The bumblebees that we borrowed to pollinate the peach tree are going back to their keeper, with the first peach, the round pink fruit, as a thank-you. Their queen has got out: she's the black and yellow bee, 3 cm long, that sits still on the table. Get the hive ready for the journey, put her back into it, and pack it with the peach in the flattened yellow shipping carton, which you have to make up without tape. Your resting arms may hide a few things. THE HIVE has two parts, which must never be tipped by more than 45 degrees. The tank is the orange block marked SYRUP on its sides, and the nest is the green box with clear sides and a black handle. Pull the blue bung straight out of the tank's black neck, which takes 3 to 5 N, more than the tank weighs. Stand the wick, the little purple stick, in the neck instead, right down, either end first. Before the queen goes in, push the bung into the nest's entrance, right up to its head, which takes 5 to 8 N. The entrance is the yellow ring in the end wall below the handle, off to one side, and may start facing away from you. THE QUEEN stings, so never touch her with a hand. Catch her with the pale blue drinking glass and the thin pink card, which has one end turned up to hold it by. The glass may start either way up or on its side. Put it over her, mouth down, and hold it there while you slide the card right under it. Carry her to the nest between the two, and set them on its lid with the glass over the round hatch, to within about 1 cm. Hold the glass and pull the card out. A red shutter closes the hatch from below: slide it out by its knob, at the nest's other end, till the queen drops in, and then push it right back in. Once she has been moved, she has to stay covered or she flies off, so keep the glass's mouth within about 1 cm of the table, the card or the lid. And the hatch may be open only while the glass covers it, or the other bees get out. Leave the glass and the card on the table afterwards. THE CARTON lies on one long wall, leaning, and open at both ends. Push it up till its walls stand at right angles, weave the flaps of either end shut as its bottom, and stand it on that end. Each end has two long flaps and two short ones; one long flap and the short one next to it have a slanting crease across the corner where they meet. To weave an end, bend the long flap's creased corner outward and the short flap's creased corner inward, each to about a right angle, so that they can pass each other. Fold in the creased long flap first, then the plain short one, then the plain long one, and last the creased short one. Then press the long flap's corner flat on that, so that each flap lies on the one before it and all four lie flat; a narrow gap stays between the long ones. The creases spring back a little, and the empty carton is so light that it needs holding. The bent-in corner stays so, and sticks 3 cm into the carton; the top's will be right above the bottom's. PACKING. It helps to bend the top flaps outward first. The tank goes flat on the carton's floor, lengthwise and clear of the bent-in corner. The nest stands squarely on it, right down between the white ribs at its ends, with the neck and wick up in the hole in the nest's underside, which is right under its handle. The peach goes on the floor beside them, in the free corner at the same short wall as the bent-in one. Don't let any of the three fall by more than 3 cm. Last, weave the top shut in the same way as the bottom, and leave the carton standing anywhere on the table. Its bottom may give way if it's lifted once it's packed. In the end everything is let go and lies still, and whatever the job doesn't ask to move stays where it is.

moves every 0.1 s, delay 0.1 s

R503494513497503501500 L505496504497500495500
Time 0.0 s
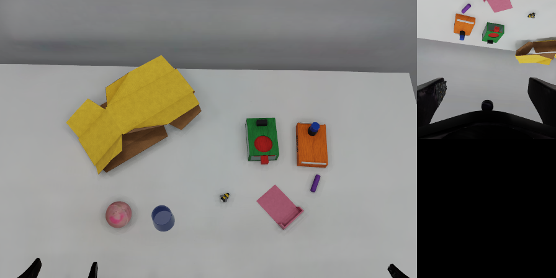C565 R578687272478549585404504473100 L440689277504550586400499505099

R507489527494506501500 L509492508495499490500
R510483538493508501500 L513488511493499487500
R511480544494509501500 L518484515492499482493
R511481546494509501500 L521480518491499479493
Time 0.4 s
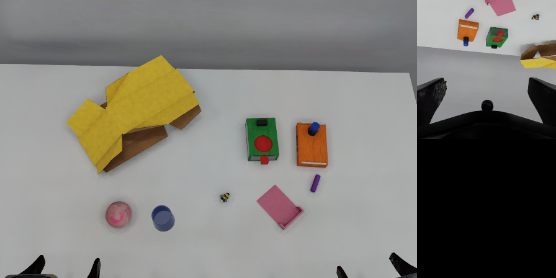C565 R581685281483557581402500480100 L443687279509557582400509504097

R507486534497507501500 L516483515494498483500
R506490535497506501500 L516484515495498485500
R506492539496506500500 L517486516494498485500
R508493543496507500500 L517486517494498485500
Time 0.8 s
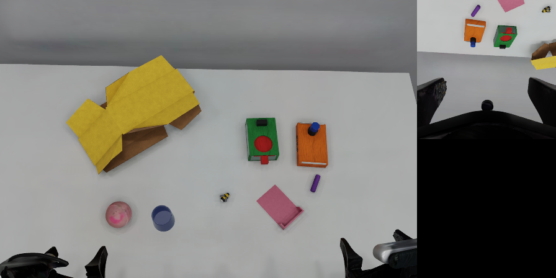C565 R582682290487562578401498485100 L447684282516562577403524500093

R508496545496507499500 L517486517494499486493
R506499546497506499500 L516488517493500487493
R505501548496505499500 L516489516492500488500
R504504548497505499500 L516490516492498488500
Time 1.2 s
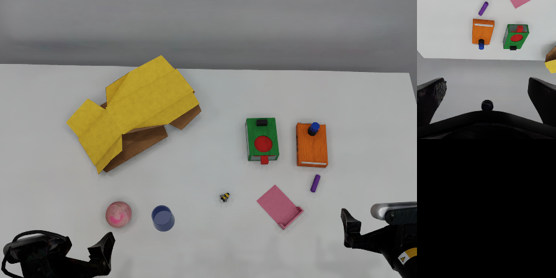C565 R585683303493568573400498493100 L452680287524565572407538496087

R503507548497504499500 L517491516492496487500
R503509547497505500500 L515491518493494488500
R503513546497504499500 L514492522493493488493
R502516545497503499500 L516492523492494487493
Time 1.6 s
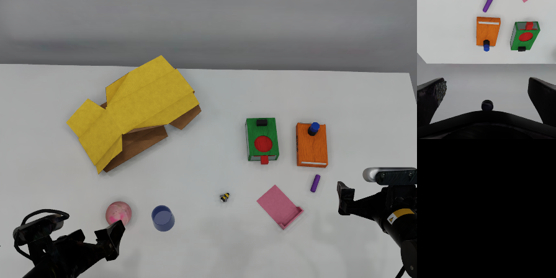C565 R586687318498573568400498498100 L457679291530569565413549489085

R502519544497503499500 L518492523492495487500
R501519542498502499500 L521493522491495486500
R500521541498502499500 L521494523490494486500
R500523541498502499500 L522495523490494486500
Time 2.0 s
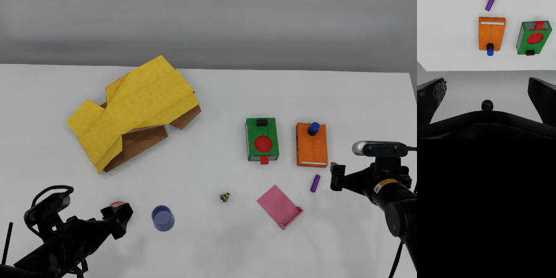C565 R586696331501578563400500502100 L463678299536573558422557476080

R499526539498502499500 L523496523490494487493
R499528537498502500500 L523497523490495487493
R498529535498501500500 L523498524490494487500
R498530534498501500500 L524499524489494487500
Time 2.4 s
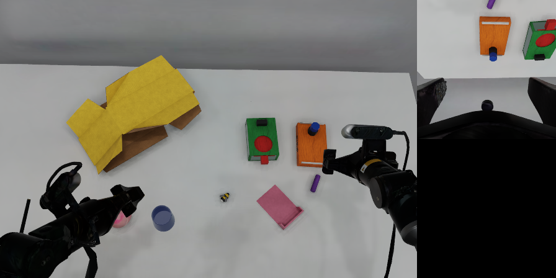C565 R586705341503581559400500504100 L468678304540575552430562465074

R498532532498500499500 L524500524489494488500
R497533531498500499500 L524501523489494488500
R497535529498500500500 L525504522489493488493
R496536527498500500500 L525505522489493489493
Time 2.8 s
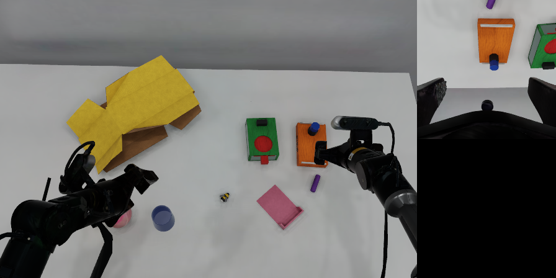C565 R586717349504584554400501505100 L475681312545578543439563451072

R497536526499500500500 L525505523489493489500
R497538523499500500500 L525506523488493489500
R496539521499500501500 L526508522488492490500
R495539520498500501500 L526509521488492490500
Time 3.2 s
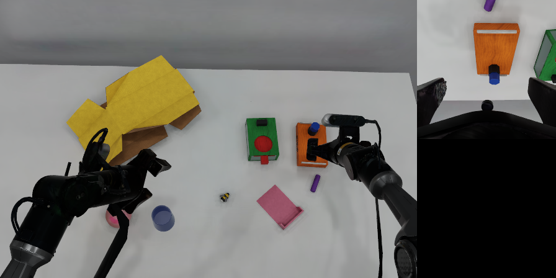C565 R585731355504586550400501506100 L482684318550579536449560438067

R495539520498500501500 L526511521488492490493
R495540519498499501500 L526512521488492490493
R495540519498499501500 L527512520488492491500
R496526514 L529516521486491491500
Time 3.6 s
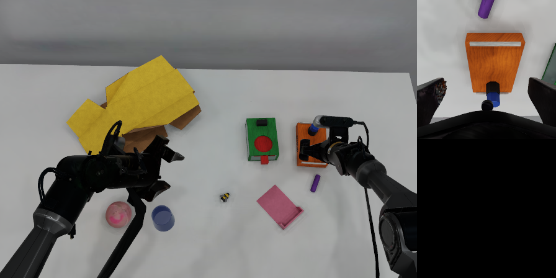C565 R584745360503589546400501506100 L489689324553579529460554426061

R497512509 L531520522484489491500
R498501507 L526516518487491492500
R498498507 L526518517487491492493
R499499506 L528520517486490492493
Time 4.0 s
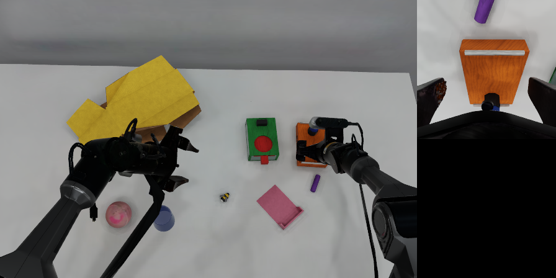C565 R584750361503590544400501506100 L497696330556580521471543414059

R499499505 L525518515488491493500
R499500504 L526521514487491494500
R499500502 L527524514486490494500
L525522512488491494500
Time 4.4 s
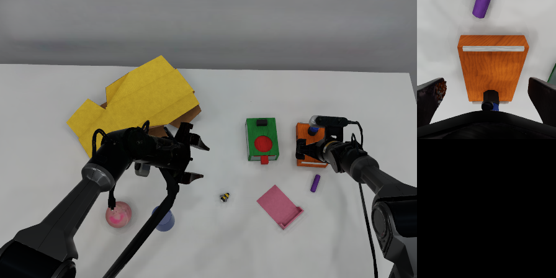C565 R583749363503589546400500505100 L505705335559580514482529406054

L525525511487490494493
L525525511487490495493
L524523511487491495500
L518515507491493496500
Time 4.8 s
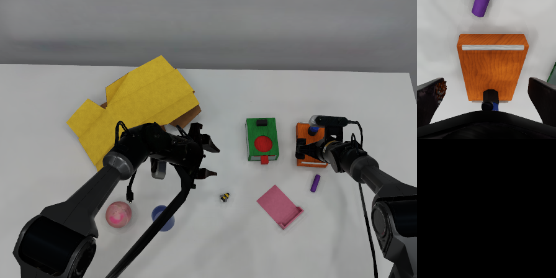C565 R583749363503589546400500505100 L511713337561579508492517402048

L515512506493494497500
L514510505494495497500
L514510505494495497500
L513510504494495497500
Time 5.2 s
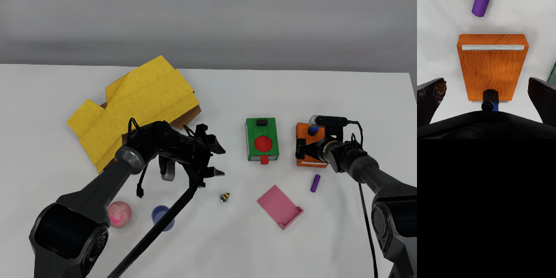C565 R583749363503589546400500505100 L515718339561579505497509400048

L512508504495496497500
L511506504496496498500
L510505504496496498500
L510505504497496498500
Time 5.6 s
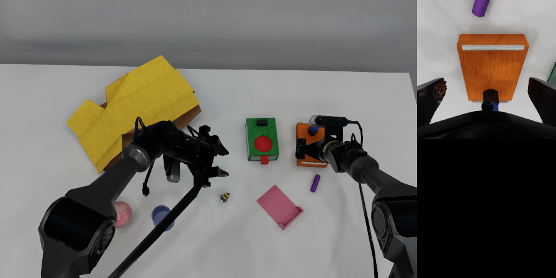C565 R583749363503589546400500505100 L517722339562578503501503400048

L510505504497497498500
L508503503497498498500
L507501502498498498500
L505499501
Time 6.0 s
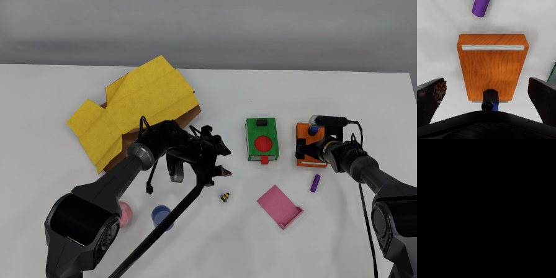C565 R583749363503589546400500505100 L518724340562578503503501400048

L505498500
L504499500
L504499500
L504499500
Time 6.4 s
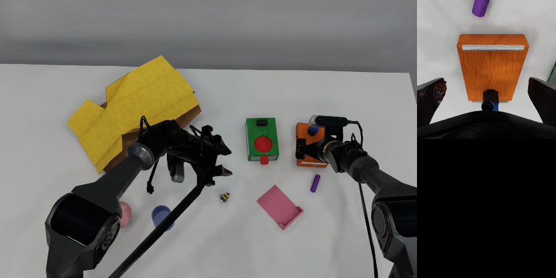C565 R583749363503589546400500505100 L519724340563578502504500400048

L503499500
hold
hold
hold
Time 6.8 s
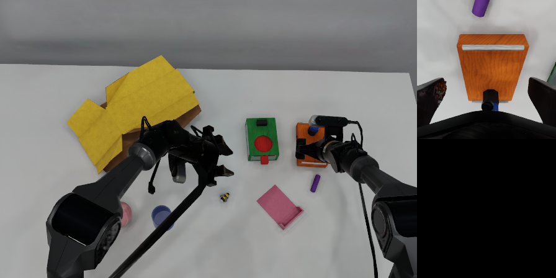C565 R583749363503589546400500505100 L520723340563577502504499400048

hold
R497502498
R494504496
R494506496
R496507498
R499512503
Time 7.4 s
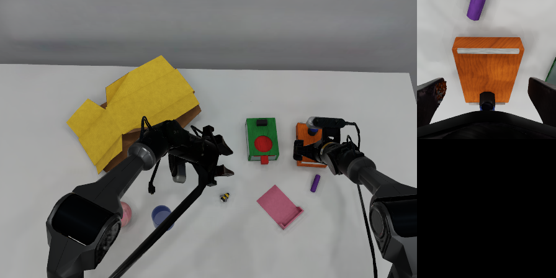C565 R582750362503589546400500505100 L520723340563577502505499400048

R500516506
R501514508
R501511510
R501508510
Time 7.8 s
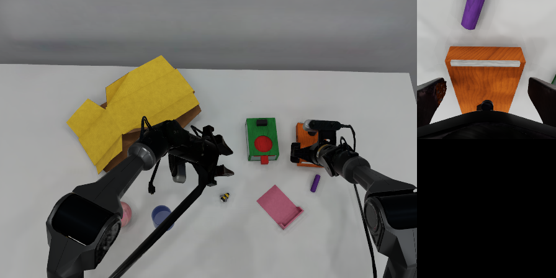C565 R581756363503589545400501504100 L520723340563577502505499400048

R501506510
R502506509
R502505508
R502504507
